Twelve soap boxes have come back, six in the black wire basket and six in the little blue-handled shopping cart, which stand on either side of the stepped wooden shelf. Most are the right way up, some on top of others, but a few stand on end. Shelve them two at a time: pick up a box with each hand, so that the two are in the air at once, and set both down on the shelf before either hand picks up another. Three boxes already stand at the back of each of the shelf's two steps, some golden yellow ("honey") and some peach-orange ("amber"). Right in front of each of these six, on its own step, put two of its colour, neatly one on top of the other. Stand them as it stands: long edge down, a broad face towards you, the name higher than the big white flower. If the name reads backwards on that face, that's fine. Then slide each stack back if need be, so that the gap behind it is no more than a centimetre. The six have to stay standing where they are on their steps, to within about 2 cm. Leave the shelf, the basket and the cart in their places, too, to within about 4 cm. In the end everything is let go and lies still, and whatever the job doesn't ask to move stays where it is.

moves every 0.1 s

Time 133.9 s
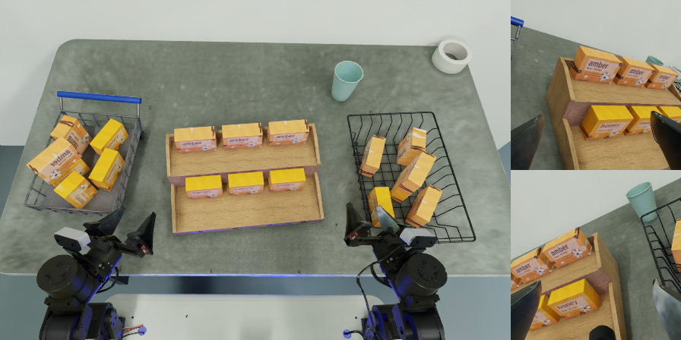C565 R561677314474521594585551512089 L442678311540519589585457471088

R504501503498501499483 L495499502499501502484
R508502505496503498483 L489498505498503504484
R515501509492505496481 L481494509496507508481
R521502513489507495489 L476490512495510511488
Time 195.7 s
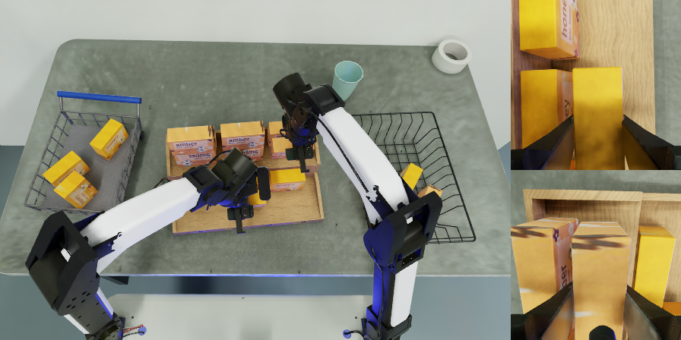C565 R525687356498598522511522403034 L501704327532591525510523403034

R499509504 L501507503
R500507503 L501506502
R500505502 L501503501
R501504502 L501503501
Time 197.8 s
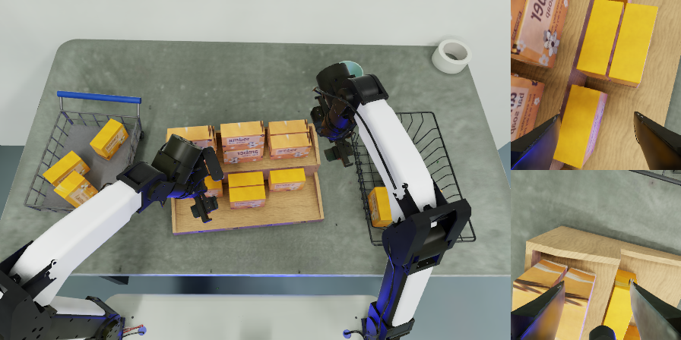C565 R544683354498599516532516406050 L477691330534588534538520410061

R517501496499491500500 L477494503499493497500
R522505494498490500500 L470495505499492496500
R529506495498490500500 L463493507500489496500
R518503498499493500500 L478495504500494498500
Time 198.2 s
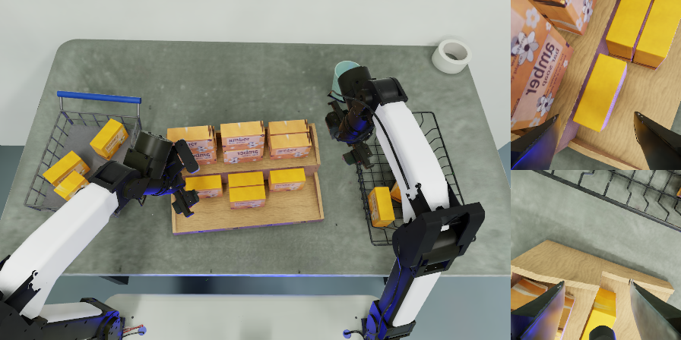C565 R554685353498599512540512409050 L466689332534586537549518415061

R516503497500492501500 L479497507499494498500
R522506495499490501500 L472498511499493497500
R529507495499489500500 L465497515500491496500
R517504498500492500500 L479497509501495497500
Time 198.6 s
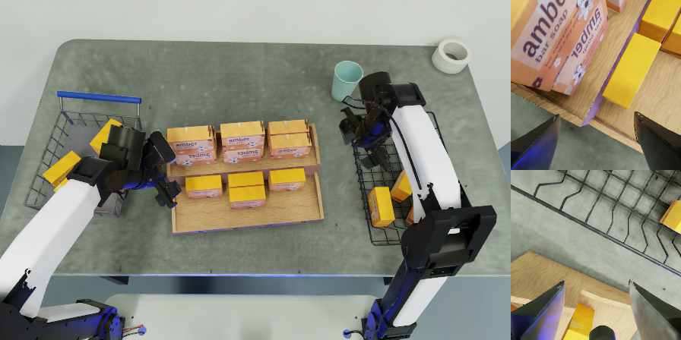C565 R563688351498600509549509413050 L455688336533586540558515420061

R515503498500492500500 L480499510500495497500
R521505497499491500500 L474500515500493497500
R529508495498490500500 L467500519500491497500
R518505497500492500500 L480499513501495498500
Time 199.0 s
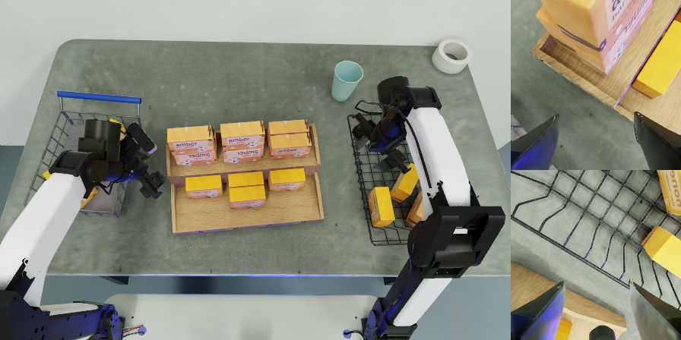C565 R572690349498600506557506418050 L445689341531585542566512426061

R516505498500491500500 L481499514501495497500
R521505498500490500500 L475500517501493496500
R528508496499490500500 L467501521501491496500
R518505498499493500500 L480499514501495498500
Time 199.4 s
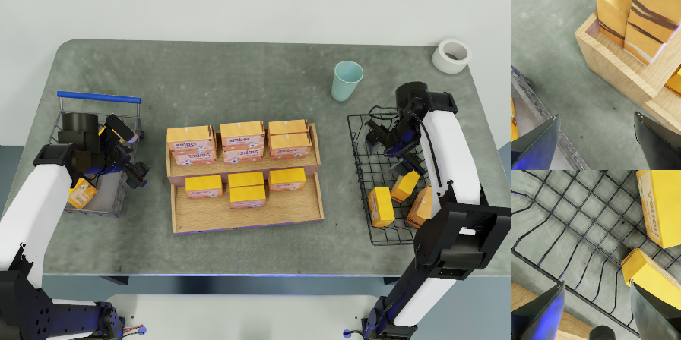C565 R581693347498600505565505424050 L435689347531584545573509433061

R516506498499492500500 L481499514501495498500
R522508497499490500500 L475500518500493497500
R529510496498490500500 L467502521500491497500
R518507498499493500500 L480501513500495498500
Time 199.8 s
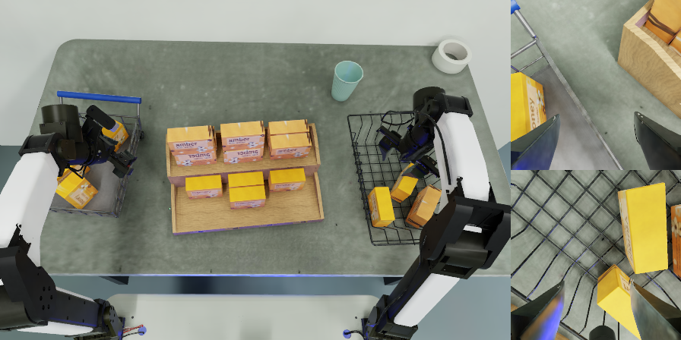C565 R590696346499600502571502430050 L426690353529583547580506440061

R516507499499492500500 L481501513501495497500
R519507498499491500500 L476501517501493496500
R523508498499492500500 L471502518500492497500
R516505499500494500500 L481500513500495498500
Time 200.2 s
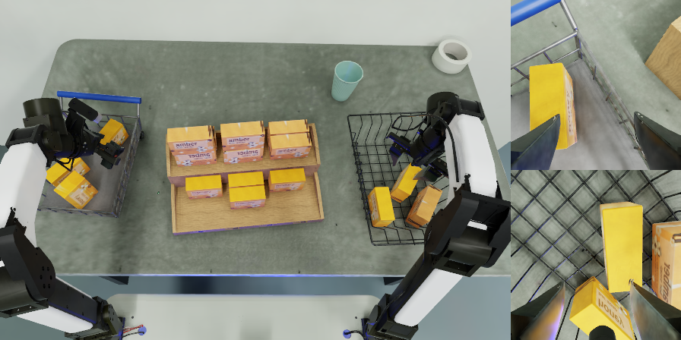C565 R598698344499600499577501436050 L417690358528582550584504446061

R511504500500494500500 L486500510500496498500
R510503501500495500500 L487501509500496498500
R511503500500496499500 L487502508499495498500
R509502501501496499500 L489501507500496498500
